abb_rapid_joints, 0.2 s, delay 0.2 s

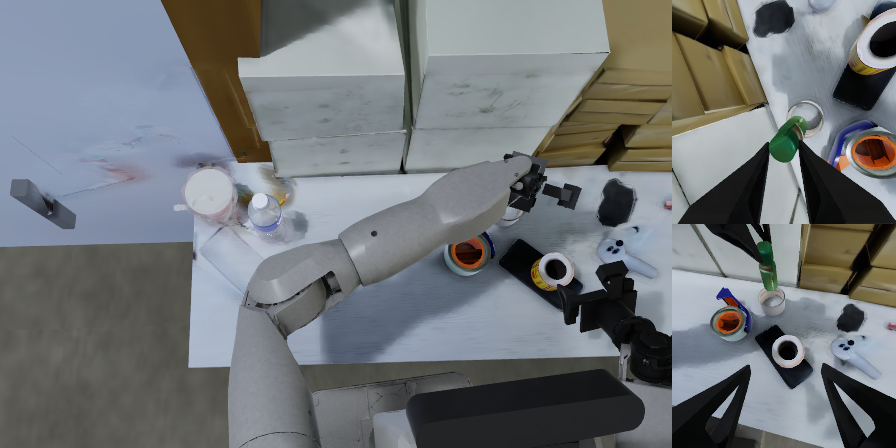R joints 40 -3 -26 138 5 -50 34, 315 -348 165, 71 9 -70, 11 -99 -1, 82. L joints 53 4 -77 -81 -25 39 61, 529 -280 166, 22 -37 -90, -83 41 -37, 35. Camera 187 141 1253, 27 -3 -96, -13 -99 0
T_ROB_R: MoveAbsJ [40.3,-2.6,-25.6,137.7,5.1,-50.4,34.4], vmax, fine, tool0;
T_ROB_R: g_MoveTo 82.4;
T_ROB_L: MoveAbsJ [53.3,4.5,-76.6,-81.2,-24.5,39.3,61.0], vmax, fine, tool0;
T_ROB_L: g_MoveTo 34.6;

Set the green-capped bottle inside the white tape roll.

T_ROB_R: g_MoveTo 82.8;
T_ROB_L: MoveAbsJ [51.4,3.9,-75.7,-80.2,-26.9,38.8,61.4], vmax, fine, tool0;
T_ROB_L: g_MoveTo 28.9;
